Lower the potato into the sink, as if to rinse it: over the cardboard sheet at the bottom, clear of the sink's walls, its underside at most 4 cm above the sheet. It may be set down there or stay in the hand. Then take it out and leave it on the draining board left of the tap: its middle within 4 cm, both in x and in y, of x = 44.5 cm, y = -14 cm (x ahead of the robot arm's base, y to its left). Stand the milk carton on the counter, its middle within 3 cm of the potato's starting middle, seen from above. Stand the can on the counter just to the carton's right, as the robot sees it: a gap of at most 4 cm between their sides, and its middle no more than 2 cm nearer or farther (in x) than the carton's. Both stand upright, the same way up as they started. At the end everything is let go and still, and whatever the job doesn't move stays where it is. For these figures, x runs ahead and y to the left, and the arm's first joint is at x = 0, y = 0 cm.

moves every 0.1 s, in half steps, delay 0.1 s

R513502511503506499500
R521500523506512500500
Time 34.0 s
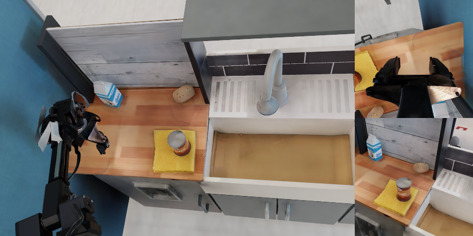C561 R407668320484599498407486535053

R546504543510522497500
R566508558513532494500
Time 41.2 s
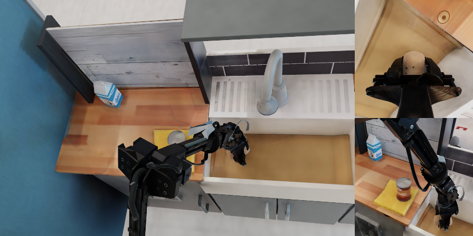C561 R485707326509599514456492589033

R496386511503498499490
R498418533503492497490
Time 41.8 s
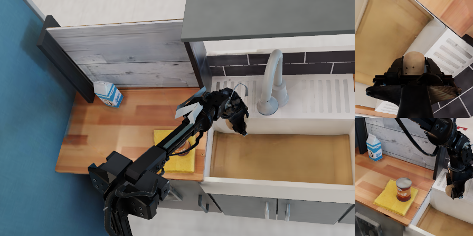C561 R488687341513596523450486585033

R495516605503480497490
R496528575503486499490
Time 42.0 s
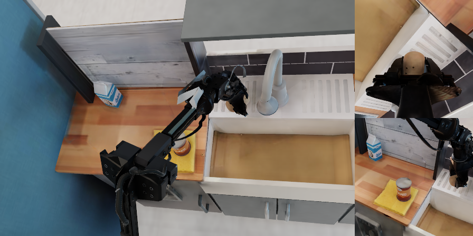C561 R489687352514595527444485582033

R493542547500490500490
R493542519497494501490
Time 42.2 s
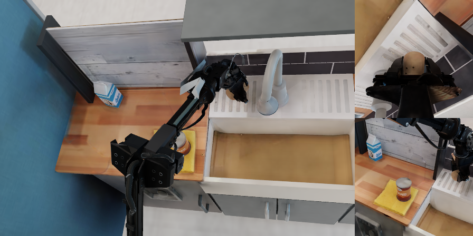C561 R489691357513595528442485580033

R495536509
R494518504
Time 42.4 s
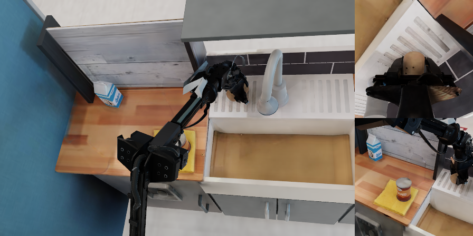C561 R489695358512596527441485580033

R495506502
R493502502
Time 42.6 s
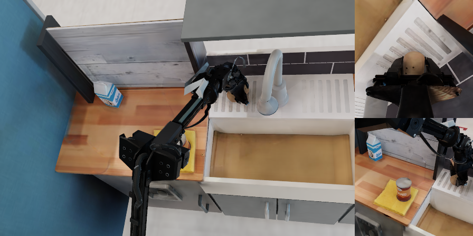C561 R489695358512596527441485580033

R493502502
R493500502
R493500502
R495502502
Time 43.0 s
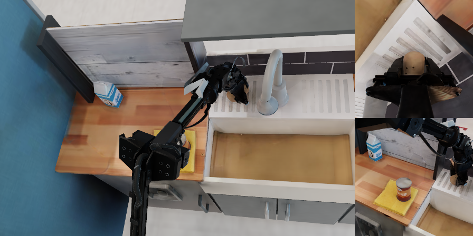C561 R488695358512596527441485579033

hold
hold
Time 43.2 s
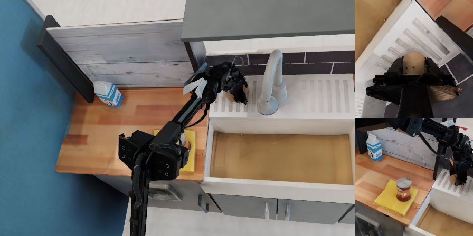C561 R488695358512596527441485579033

hold
R501502498497500501520
R500500500500500500520
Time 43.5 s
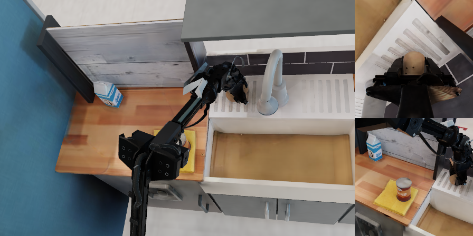C561 R488695358512596527441485579035

R498502499500500500516
hold
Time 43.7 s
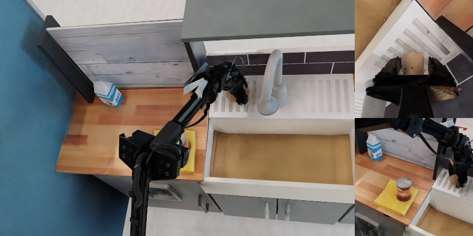C561 R488695358512596527441485579052

hold
hold
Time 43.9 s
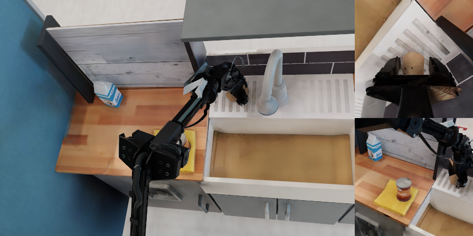C561 R488695358512596527440485579052

hold
R502482494
R503466486
R506448477
R508434467
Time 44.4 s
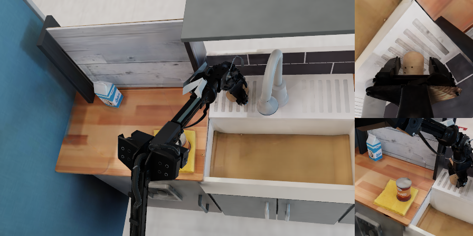C561 R488692357512596527439485578052

R499434444500494496500
R487442425499486491500
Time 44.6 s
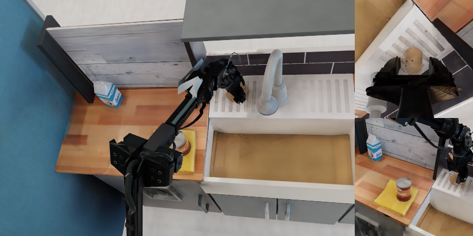C561 R486686353511596527437486576052

R478452409500482489500
R469456405501478485500
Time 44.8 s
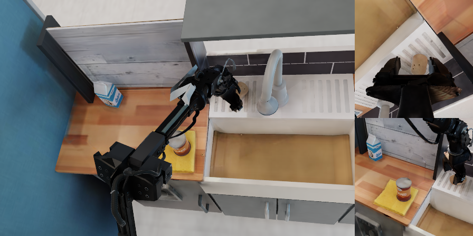C561 R483682345511596526431489572052

R439460411501478485500
R417458425502478484500
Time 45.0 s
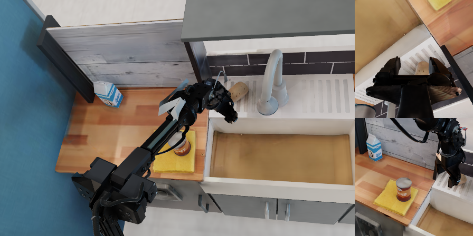C561 R479679335513596526427492568052

R399462444503478486500
R384466461503476486500
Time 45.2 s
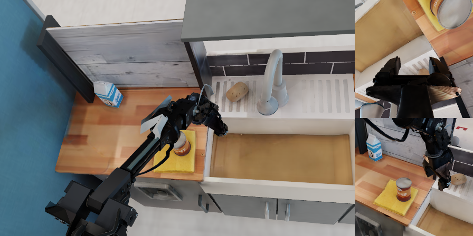C561 R469676328516595527422495562052

R402486477504480489500
R420502485503482491500
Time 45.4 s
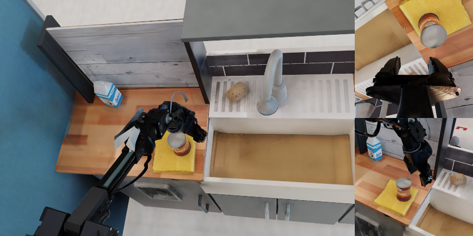C561 R459674326518594529418498557052

R455520496502490494500
R477528504501492496500
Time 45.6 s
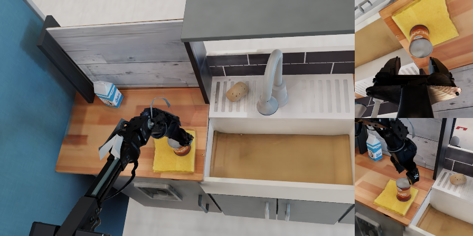C561 R454675325518593531416499554052

R493520502
R498508499
